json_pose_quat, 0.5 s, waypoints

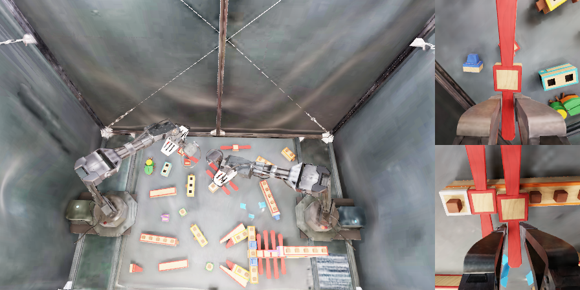R 157 -48 68, 0 1 -100, 67 -74 -1, 12. L 292 194 116, 3 -1 -100, -83 55 -3, 10. Camera -220 17 1235, 43 -1 -90, 2 -100 2
{"right": {"position": [0.157, -0.048, 0.068], "rotation": [0.003, -0.933, -0.361, 0.001], "gripper": 0.012}, "left": {"position": [0.292, 0.194, 0.116], "rotation": [0.009, -0.473, 0.881, -0.012], "gripper": 0.010}}

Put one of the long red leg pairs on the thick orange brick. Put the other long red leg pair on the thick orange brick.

{"right": {"position": [0.157, -0.047, 0.061], "rotation": [-0.001, -0.933, -0.361, 0.002], "gripper": 0.000}, "left": {"position": [0.292, 0.194, 0.117], "rotation": [0.010, -0.473, 0.881, -0.013], "gripper": 0.000}}
